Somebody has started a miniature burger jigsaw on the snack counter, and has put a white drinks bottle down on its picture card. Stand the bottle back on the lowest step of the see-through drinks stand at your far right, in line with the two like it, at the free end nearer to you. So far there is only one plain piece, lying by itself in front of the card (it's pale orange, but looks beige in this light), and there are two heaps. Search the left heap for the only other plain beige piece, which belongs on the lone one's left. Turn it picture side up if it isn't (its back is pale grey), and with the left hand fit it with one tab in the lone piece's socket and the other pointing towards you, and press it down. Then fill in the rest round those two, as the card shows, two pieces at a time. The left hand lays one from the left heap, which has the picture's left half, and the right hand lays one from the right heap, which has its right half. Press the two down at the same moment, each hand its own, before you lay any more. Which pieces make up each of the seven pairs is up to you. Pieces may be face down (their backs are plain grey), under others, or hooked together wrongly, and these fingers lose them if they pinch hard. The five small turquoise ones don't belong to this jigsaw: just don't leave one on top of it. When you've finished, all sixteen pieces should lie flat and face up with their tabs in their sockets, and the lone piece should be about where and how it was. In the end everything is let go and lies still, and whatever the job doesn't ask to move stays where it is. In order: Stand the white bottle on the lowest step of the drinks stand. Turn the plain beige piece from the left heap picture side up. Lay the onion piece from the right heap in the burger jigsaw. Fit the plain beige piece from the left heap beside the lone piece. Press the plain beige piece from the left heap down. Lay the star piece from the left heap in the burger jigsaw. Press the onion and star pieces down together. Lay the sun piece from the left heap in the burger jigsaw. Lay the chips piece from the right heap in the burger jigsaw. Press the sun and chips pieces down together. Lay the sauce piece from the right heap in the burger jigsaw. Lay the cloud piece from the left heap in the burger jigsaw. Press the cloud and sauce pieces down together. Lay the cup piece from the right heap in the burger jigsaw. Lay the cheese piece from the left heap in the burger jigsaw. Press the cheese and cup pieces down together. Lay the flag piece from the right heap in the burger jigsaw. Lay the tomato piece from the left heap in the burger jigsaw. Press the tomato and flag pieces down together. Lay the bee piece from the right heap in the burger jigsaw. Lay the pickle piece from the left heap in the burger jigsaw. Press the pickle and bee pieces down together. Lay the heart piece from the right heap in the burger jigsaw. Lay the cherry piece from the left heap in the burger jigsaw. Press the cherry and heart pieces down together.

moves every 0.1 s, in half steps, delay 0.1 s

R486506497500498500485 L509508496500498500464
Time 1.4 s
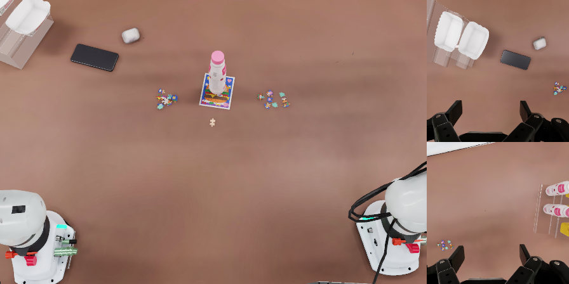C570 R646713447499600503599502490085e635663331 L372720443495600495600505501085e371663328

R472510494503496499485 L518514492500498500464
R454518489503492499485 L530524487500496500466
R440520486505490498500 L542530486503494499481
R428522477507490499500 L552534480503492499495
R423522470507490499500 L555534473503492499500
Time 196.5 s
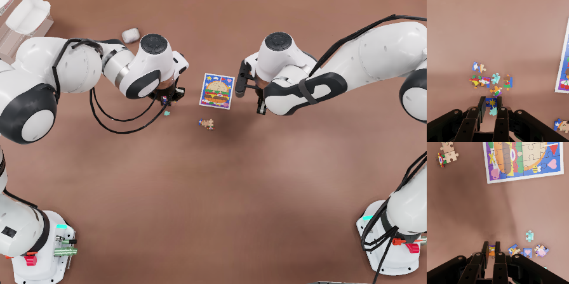C570 R538818394496600492517508598014e610675346 L459821402498600501600502499017e400675337

R425514480501420494500 L482498457498394495500
R424514482503420495500 L482498457498396495500
R425516483503420495500 L483500459496398495500
R426516485503420495500 L484500462496400495500
R428516486503422495500 L487500466497404496500
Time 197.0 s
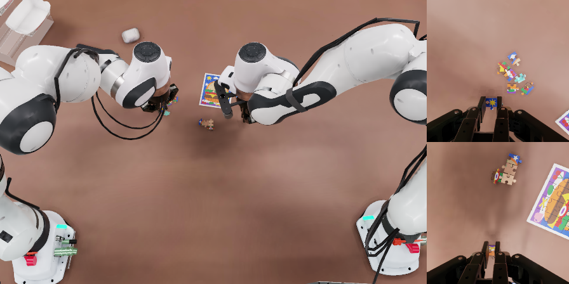C570 R525818387500600492467508594014e606678348 L456821397499600501579500561017e402672332

R429516489503422495500 L487500468497408496500
R432518491503424495500 L491502470497412496500
R434518492503424495500 L493502471497418496500
R439520495505426496500 L494502474497424496500
R443520497505428496500 L496502478497430496500
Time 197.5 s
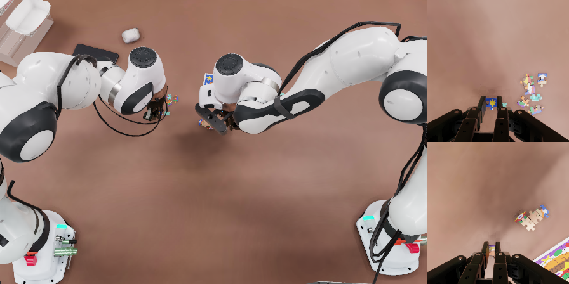C570 R512818380503600493426507567014e601683350 L453821393498600501535500594017e403671328

R448520499506432494500 L494506477497450496500
R453518500506434494500 L494512477497466496500
R457518504506438494500 L495510479497480496500
R460518506505440496500 L498508483497488496500
R466520509505448496500 L500504487497492496500
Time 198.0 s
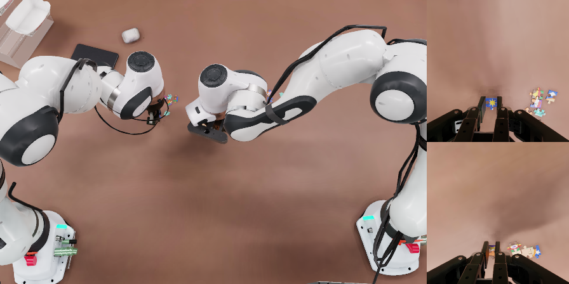C570 R504819376505600496405506531014e597686352 L452822391498600501511499599017e404671327

R468520510505454496500 L501502489497492496500
R466524509506468494500 L503500490497494496500
R464528508506482494500 L503500490497494496500
R472526510506490494500 L503500490
R480524516506494494500 L501500494
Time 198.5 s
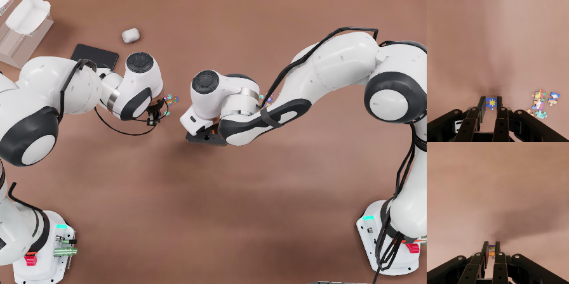C570 R499820373505600497401506509014e594689353 L452823390499600500508500600017e404671327

R490522522506496494500
R495518527507498495500
R497516528507498495500
R497516526507498495500
R496516520505498496500
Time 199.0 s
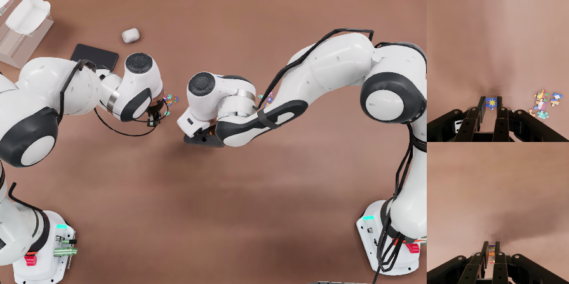C570 R497821373506600497400506507014e593691353 L452823389500600500507500600017e404671326

R495514513
R494508506
R497502501
hold
R503494499
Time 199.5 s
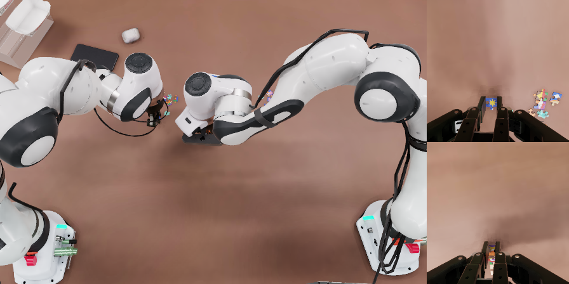C570 R497824376508600498400508506014e591694355 L452823389500600500508500600017e404670326

R504494500
R504494500
R504494500
R504494500
R504494500
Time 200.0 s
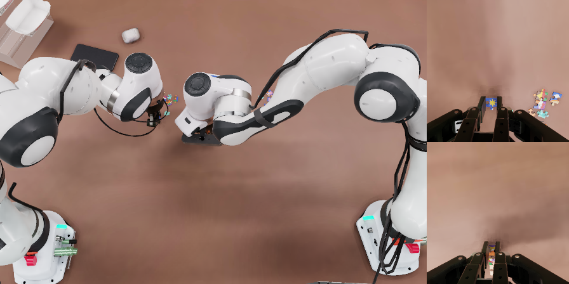C570 R496824375508600498401508507014e591694355 L452823389500600500508500600017e404670326

R504494500
R504494500
R504496500
R505498498
R504500497
R505502496
R505502496
R505502496
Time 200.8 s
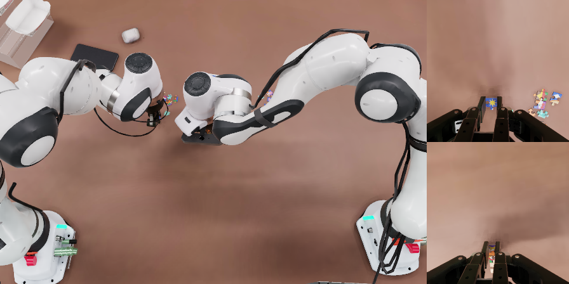C570 R496823376508600499401508507014e591693354 L452823389500600500508500600017e404670326

hold
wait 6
R497502501
R497504501
R496506503501502503500
R495508502
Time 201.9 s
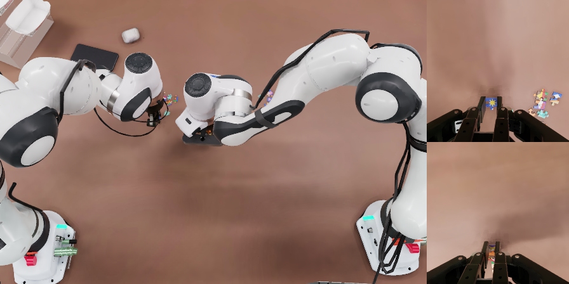C570 R497823375508600499401508507014e591693354 L452823389500600500508500600017e404670326

R496506500
R496506500
R496504500
R496504500
R496504500
R496504500
R496504500
R497504501
R498504499
R498504499
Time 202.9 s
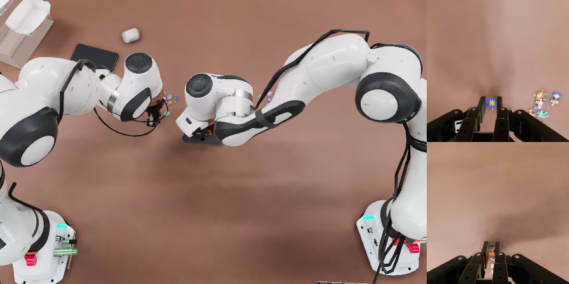C570 R497824375507600500401507508014e591693354 L452823389500600500508500600017e404670326

R496502498
R496502498
R496502498
hold
hold
hold
hold
hold
R497502501
R496502500
R496502500
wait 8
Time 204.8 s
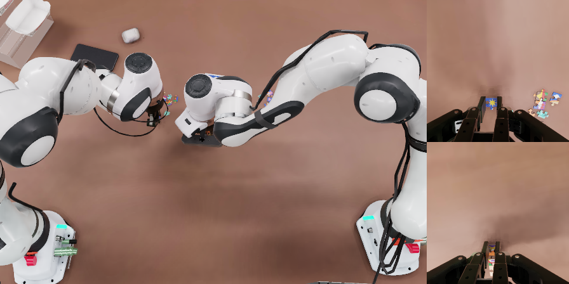C570 R496824375507600499401507508014e591694354 L452823389500600500508500600017e404670326

hold
hold
hold
R501500503
hold
hold
hold
hold
hold
R503500499
R504500500
R504498500
R503498499
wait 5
R503498499
R504498497
R504498497
R504498497
R504498497
R504498497
R504498497
R504498497
R504498497
R504498497
R504498497
R504498497
hold
hold
R502496501
R502496501
R502496501
hold
hold
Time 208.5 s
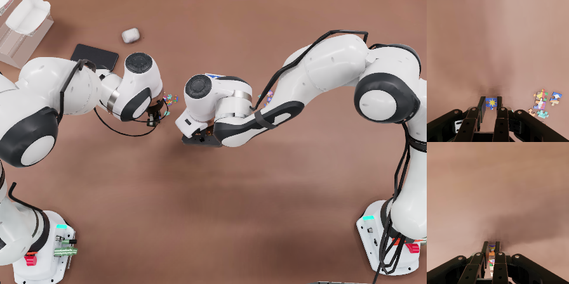C570 R496824375507600500401507507014e591694354 L452823389500600500508500600017e404671326

hold
hold
hold
hold
hold
R497500501
R499500502
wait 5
R497502501
R496502500
R496502500
R496502500
R496502500
R496502500
R496502500
R496502500
R496502500
R496502500
R496502500
R496502500
hold
hold
hold
R496502500
R495504502
R495504502
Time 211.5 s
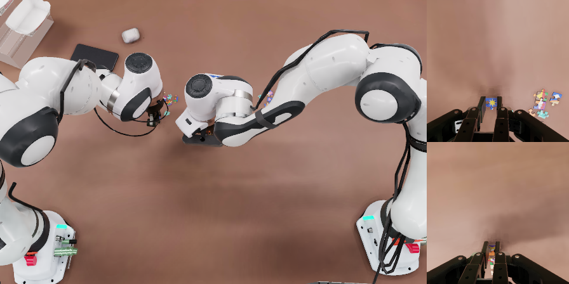C570 R497824375507600500401507508014e591693354 L452823389500600500508500600017e404671326

R497504501
R499506502
R500504500
R500504500
hold
hold
